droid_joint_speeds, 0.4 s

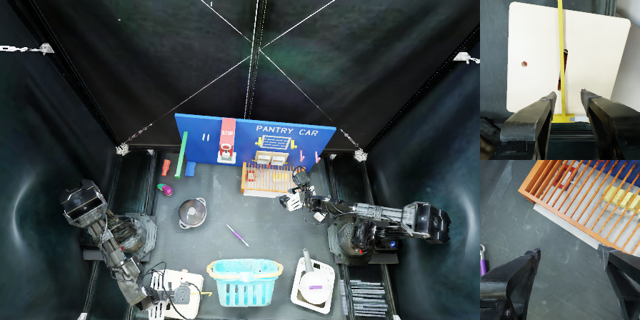R joints -22 -21 55 -47 17 82, 166 -166 134, 45 55 -70, 54 -80 -28, 61. L joints -54 -12 30 13 64 -62, -221 261 155, 1 -25 -97, -100 -4 1, 26. Camera -231 66 1244, 45 -4 -89, 1 -100 5

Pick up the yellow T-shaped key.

[0.00, 0.00, 0.00, 0.00, 0.00, 0.00, 0.00, 0.03, 0.04, 0.03, 0.00, -0.07, 0.00, 0.58]
